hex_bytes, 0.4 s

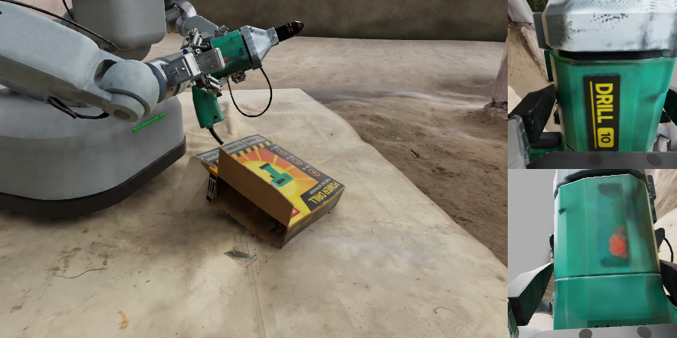R -76 123 913, 46 -7 89, 35 93 -11, 94. L -54 117 895, 4 -13 -99, -36 -93 11, 89. Camera 532, 0 41 91, 100 0 0

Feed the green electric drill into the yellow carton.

8018197EE7EA7F97FB59D8008138027F480080081E
